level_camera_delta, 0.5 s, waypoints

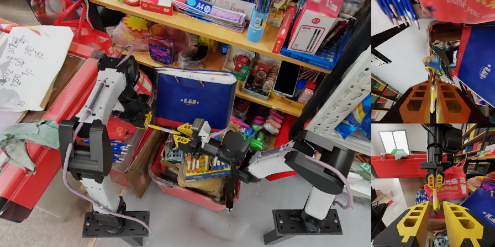R -21 777 397, -91 -2 42, 42 0 91, 24. L -132 798 446, 29 95 -15, 37 3 93, 6. Camera 959, 0 87 49, 100 0 0

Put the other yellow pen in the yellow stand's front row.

R499502500500499499476 L500500500500500500496
